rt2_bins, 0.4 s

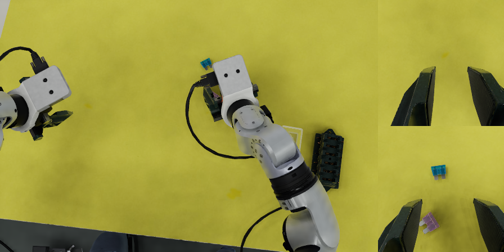R 397 -63 29, 66 30 -68, 42 -91 0, 51. L 320 199 94, 33 -44 -83, -84 -54 -4, 31. Camera 106 -26 992, 21 2 -98, 8 -100 0

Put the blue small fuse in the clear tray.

0 140 138 125 128 131 139 87 128 128 128 128 128 128 155
